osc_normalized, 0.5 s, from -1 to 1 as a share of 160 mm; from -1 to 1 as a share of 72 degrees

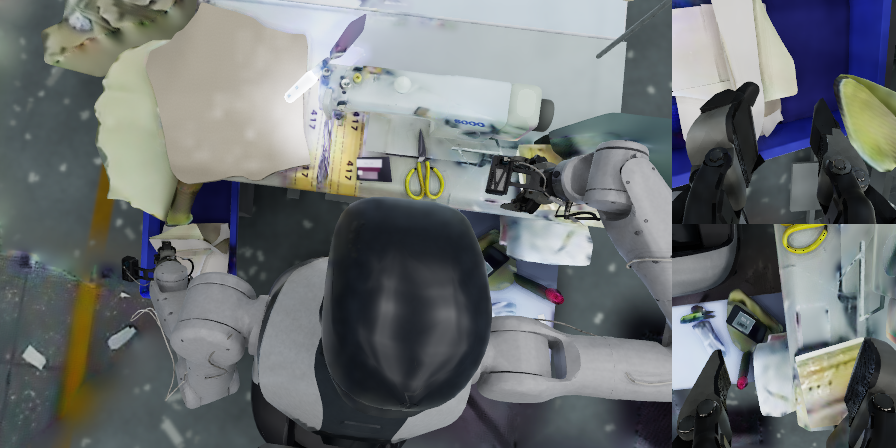R 319 -267 566, 3 37 -93, 100 -9 0, 84. L 80 583 116, 34 45 -83, 92 3 40, 31. Camera 121 60 1516, 7 2 -100, 14 -99 -1

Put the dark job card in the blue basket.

[0.000, 0.000, 0.000, 0.000, 0.000, 0.000, -0.40, -0.045, -0.168, 0.662, 0.096, 0.205, -0.332, -0.17]
